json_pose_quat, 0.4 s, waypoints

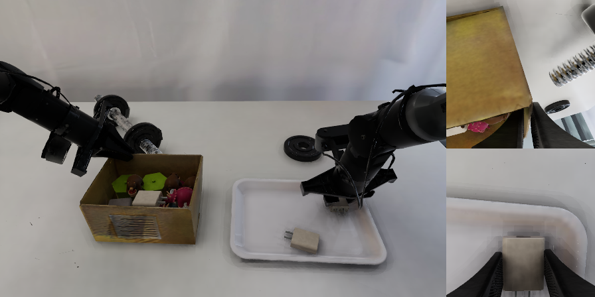R 403 -237 25, 35 -7 -93, 8 -99 11, 34. L 458 183 95, 17 -66 -73, 96 -5 27, 6. Camera -8 -16 457, 80 1 -60, 0 -100 -1
{"right": {"position": [0.403, -0.237, 0.025], "rotation": [0.045, 0.982, 0.051, 0.175], "gripper": 0.034}, "left": {"position": [0.458, 0.183, 0.095], "rotation": [0.329, 0.708, 0.604, -0.160], "gripper": 0.006}}

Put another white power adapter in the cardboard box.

{"right": {"position": [0.398, -0.231, 0.055], "rotation": [0.044, 0.982, 0.049, 0.179], "gripper": 0.030}, "left": {"rotation": [0.329, 0.709, 0.603, -0.160], "gripper": 0.001}}
